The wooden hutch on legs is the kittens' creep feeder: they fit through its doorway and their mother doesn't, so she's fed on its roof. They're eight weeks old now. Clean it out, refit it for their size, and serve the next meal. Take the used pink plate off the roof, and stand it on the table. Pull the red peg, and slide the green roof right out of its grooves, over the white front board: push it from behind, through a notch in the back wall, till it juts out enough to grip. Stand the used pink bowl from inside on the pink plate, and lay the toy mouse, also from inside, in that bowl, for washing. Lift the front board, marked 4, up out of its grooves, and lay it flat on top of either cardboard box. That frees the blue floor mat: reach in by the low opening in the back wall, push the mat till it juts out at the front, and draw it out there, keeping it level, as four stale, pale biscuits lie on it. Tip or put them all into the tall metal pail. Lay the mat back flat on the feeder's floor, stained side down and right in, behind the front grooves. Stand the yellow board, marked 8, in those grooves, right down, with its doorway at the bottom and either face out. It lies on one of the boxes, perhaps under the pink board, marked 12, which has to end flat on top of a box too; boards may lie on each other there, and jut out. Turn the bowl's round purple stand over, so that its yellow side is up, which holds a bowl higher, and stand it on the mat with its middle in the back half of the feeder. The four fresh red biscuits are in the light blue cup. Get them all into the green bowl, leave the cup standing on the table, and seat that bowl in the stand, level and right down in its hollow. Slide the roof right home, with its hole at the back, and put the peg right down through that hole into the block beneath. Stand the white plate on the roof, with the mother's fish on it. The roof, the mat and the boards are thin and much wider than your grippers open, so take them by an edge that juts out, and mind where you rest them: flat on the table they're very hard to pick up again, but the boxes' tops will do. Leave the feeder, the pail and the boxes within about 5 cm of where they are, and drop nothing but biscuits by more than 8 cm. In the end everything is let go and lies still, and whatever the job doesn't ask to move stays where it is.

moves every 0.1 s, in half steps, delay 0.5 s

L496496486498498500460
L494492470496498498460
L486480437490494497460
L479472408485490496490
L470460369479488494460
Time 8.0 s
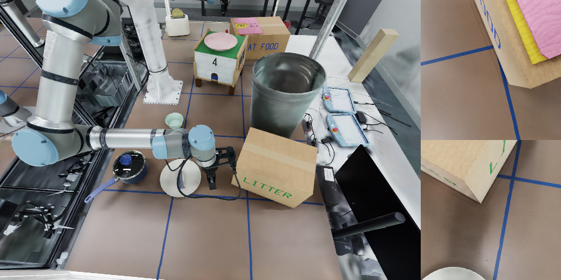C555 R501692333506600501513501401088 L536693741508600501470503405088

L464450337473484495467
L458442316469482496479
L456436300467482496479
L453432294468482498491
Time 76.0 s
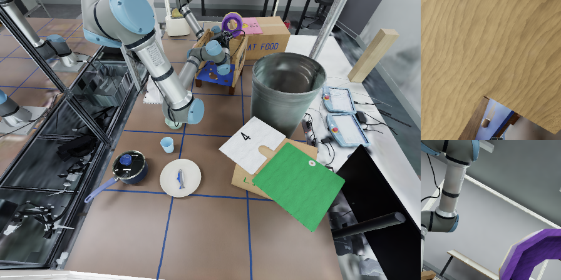C555 R521645566503477597586450486009 L535722603507500400450587496000

L505378538511490394509
L498362518513494388509
L492348501512496386500
L489342489512498384500
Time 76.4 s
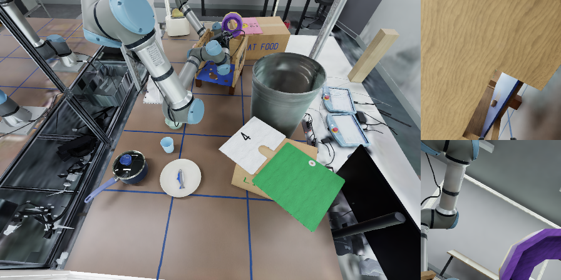C555 R521645566503477597586450486009 L539720618510500401460591496034

L486338482514500383500
L485338476514500383500
L485340472514502381500
L484342468514502381500
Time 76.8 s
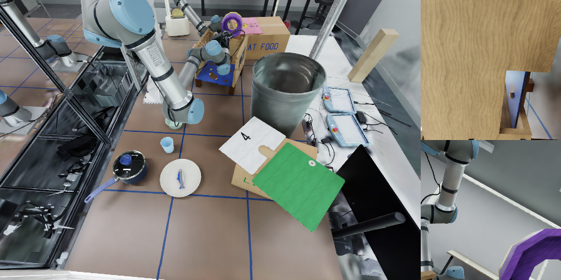C555 R521645566503477597586450486009 L540707623514499401500600499050

L483350462512502382500
L485356459512502382500
L489366455510502382500
L492374453508504382500
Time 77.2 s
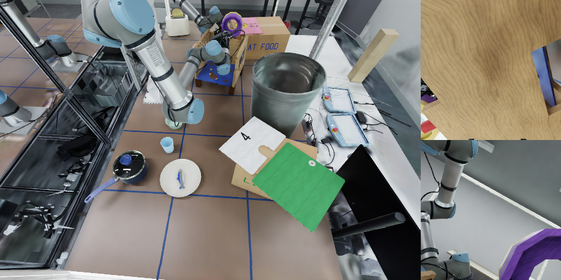C555 R521645566503477597586450486009 L538688621514498401547588505050

L496384450506506382500
L500390446506506382500
L503398443504508383500
L507402443504508383500
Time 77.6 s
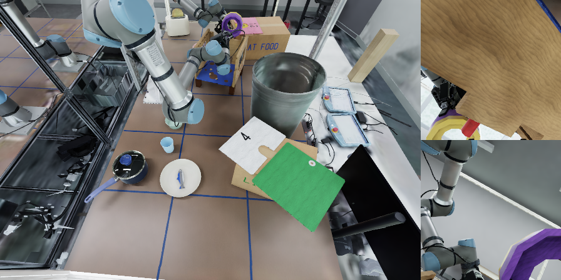C555 R521645566503477597586450486009 L537672618512497401580560508050

L509408442502510383500
L511410440502510383500
L511414438500510381500
L511416438500510381500
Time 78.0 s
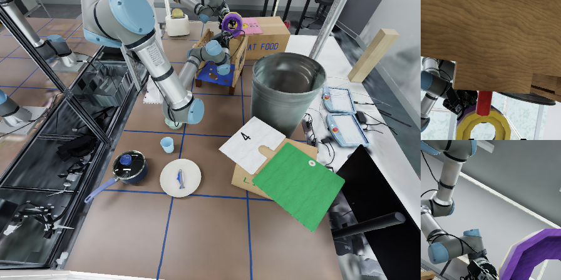C555 R521645566503477597586450486009 L536657612508495400599515507050

L510420434498510381500
L510422430498512381500
L507428423498512383500
L506432417498512383500
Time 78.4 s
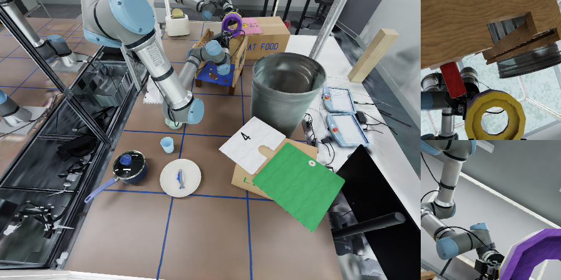C555 R521645566503477597586450486009 L536645604501494400592461503050

L502444413497512392500
L499454411498510402500
L497466424496510420500
L496476434499508438500
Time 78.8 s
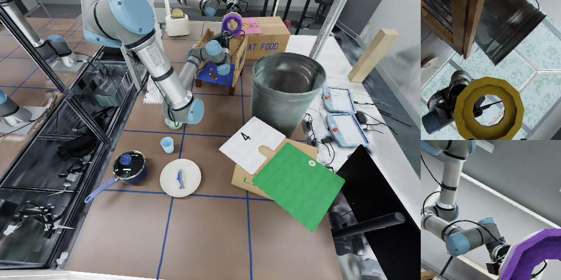C555 R521645566503477597586450486009 L538636596494495400563422500050

L497484454499506460500
L496492470499504476500
L498496484499502488500
L499498492499500494500
